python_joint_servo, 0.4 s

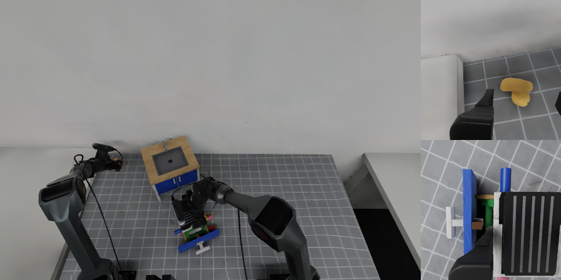R joints 50 116 -79 17 48 -76, 233 51 106, -9 25 -97, 91 41 2, 84. L joints 23 128 -77 -71 17 99, 507 447 70, 64 -4 -77, -20 -97 -11, 74. Camera -78 -27 965, 63 1 -78, 1 -100 0
right.servo_j([0.869, 2.018, -1.376, 0.296, 0.845, -1.325])
right.gripper.move(0.084)
left.servo_j([0.409, 2.239, -1.336, -1.242, 0.298, 1.724])
left.gripper.move(0.074)

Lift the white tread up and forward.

right.servo_j([0.876, 1.999, -1.357, 0.294, 0.855, -1.316])
right.gripper.move(0.043)
